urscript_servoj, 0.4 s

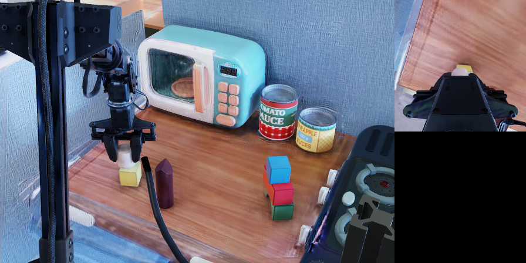R joints 27 21 14 -1 53 1, 304 154 55, 1 -1 -100, 46 -89 1, 28. Camera -193 -265 541, 71 41 -57, 50 -87 0
servoj([0.4730, 0.3671, 0.2461, -0.0198, 0.9248, 0.0093])
rq_move(127)

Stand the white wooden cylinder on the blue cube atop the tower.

servoj([0.3677, 0.2458, 0.2215, -0.0146, 1.0831, -0.0585])
rq_move(255)
